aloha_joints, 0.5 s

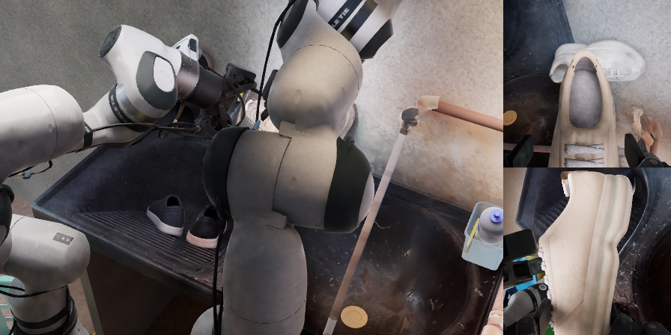R joints -7 -1 16 -100 30 84 -22, 457 -32 322, -32 46 -83, 40 -73 -55, 57. L joints 14 -41 -31 -148 -70 142 -35, 475 37 308, 59 -49 -65, 62 -23 74, 89. Camera -465 -487 1085, 66 37 -65, 49 -87 0
[0.249, -0.719, -0.544, -2.586, -1.229, 2.483, -0.607, 1.00, -0.117, -0.020, 0.274, -1.752, 0.530, 1.462, -0.392, 0.64]

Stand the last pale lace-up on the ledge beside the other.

[0.239, -0.619, -0.575, -2.551, -1.308, 2.562, -0.525, 0.99, -0.117, -0.024, 0.274, -1.755, 0.530, 1.463, -0.392, 0.22]
